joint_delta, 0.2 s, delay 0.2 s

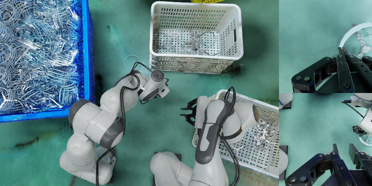R joints -26 -37 -9 -153 29 94 53, 290 -243 313, 6 64 -76, 100 -8 1, 27. L joints -17 26 -16 -126 13 150 45, 456 -99 32, 0 1 -100, 100 1 0, 3. Camera 162 -52 1317, 21 4 -98, 7 -100 -2

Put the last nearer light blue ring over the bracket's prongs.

R500500500500500500500499 L502503498503499497502497
